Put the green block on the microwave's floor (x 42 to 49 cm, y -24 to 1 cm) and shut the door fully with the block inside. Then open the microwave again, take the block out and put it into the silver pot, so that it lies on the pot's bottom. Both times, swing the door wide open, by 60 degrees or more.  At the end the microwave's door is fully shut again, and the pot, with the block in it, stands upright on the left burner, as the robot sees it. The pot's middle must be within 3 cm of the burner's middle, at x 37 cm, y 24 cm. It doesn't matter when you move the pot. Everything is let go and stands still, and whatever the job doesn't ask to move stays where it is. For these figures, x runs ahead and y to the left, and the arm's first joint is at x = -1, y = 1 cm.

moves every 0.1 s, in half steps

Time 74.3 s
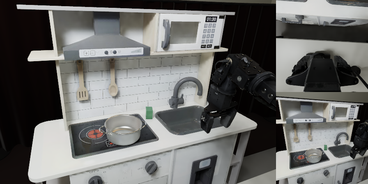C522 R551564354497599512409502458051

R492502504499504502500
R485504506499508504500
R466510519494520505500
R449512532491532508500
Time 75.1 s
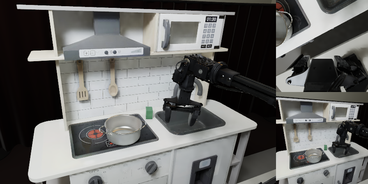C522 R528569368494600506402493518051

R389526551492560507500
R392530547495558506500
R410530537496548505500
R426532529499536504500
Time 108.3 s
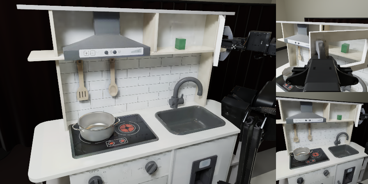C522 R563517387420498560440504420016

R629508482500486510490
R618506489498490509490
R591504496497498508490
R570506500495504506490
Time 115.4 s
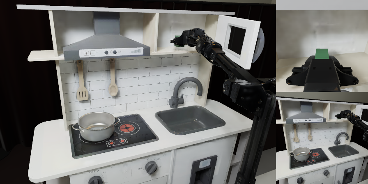C522 R541524441480515597402500479025

R504468438500498497490
R481472406489488494490
R457472380482478491490
R435488374474470485490
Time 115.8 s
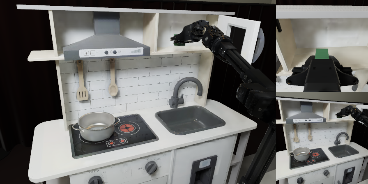C522 R536521424471528592405502470025

R424502375469466482490
R411528393464464481490
R401548408460464480490
R393568432461466478490
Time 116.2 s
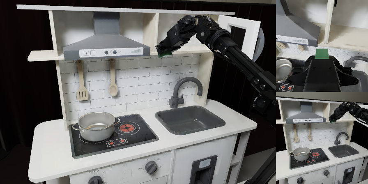C522 R520528404459556572415504448025

R387576450465466476490
R383584462466470475490
R380590470468472476490
R380588470472474477490
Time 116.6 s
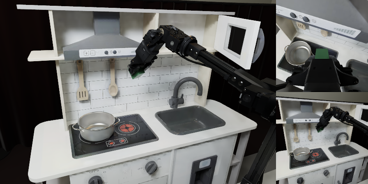C522 R498544396458577549427503432025

R382588474475476476490
R386590479478476479490
R388596483480478480490
R410590490482484484490
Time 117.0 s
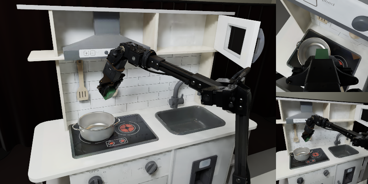C522 R476561393463587532438502422025

R429586494485488486490
R458562499490494490490
R477540498494496495490
R490518497
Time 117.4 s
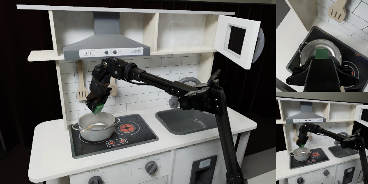C522 R469572393468591525441502419025

R497504498
hold
R498502496
R498500496
hold
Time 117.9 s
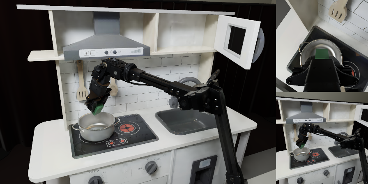C522 R469572393468591525441501419025

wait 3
R500510500495500494490
R500520500493500490490
R498550503484500478490
R498570503476500469490
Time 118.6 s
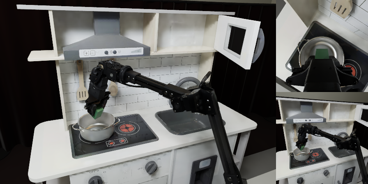C522 R469577392477596518441501419025

R496576502476500469490
R499572502479500472490
R499550502487500480490
R499534502492500487490
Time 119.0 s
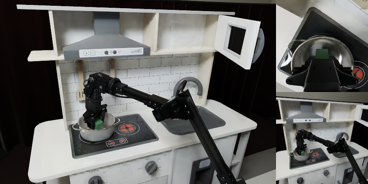C522 R468590392494600505441500419025

R500516503495500494516
R500506503500500497516
R500500500500500500513
hold
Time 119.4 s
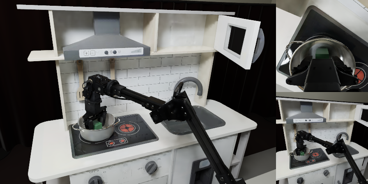C522 R468591393496600504441500419040

hold
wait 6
R502492501505500504500
R502484501507500508500
R504462501516502519500
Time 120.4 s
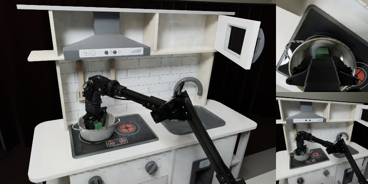C522 R469591392495600504441500419040

R503432502523502532500
R518422499520498533500
R530430497513494530500
R561446488500488530500
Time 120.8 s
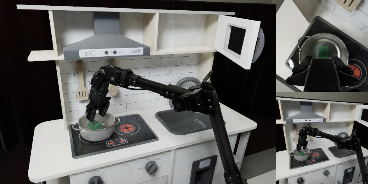C522 R471579390471595513445495416040

R588454489493484532500
R615456487495486536500
R623460483498490539500
R633472480503496540500
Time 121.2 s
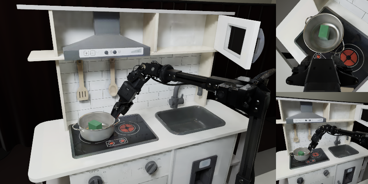C522 R491573385447585500462477410040

R637480481507500540500
R644492485512508537500
R646500489516512532500
R645504494515514526500
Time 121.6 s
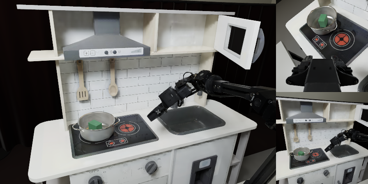C522 R517573381427568505471475408040

R641504499515514524500
R637496501515514524500
R637488501513518522500
R638474499516522525500
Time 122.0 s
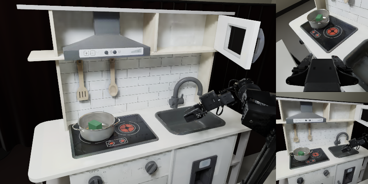C522 R542570379416553514472481406040

R639466495518524529500
R638454496520528527500
R635442497521532526500
R626428499526536522500
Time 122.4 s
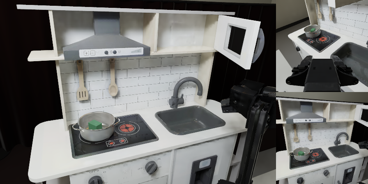C522 R564561378411534530464487408040

R618418503526538519500
R602406507524536518500
R590398510521534518500
R566392509521526518500
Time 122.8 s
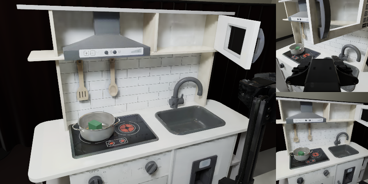C522 R585538381419511557443498418040

R548388509521518518500
R526406505515506516500
R510428503510500513500
R487460510507492508500
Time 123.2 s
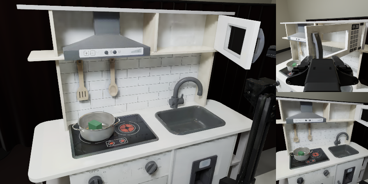C522 R589520381419496559441500419040

R466484515503486502500
R464496518499488502500
R466498515500494500500
R481500508
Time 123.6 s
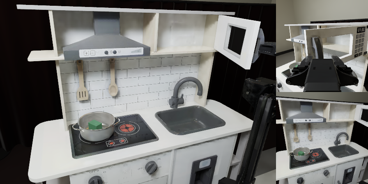C522 R584519384416494554446500416040

R490500503
hold
hold
hold
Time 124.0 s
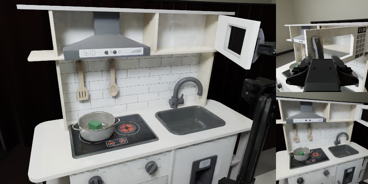C522 R584519384416494554446500416040

R486500499498502499500
R476500499498506499500
R443498502496512495500
R418496506496516492500
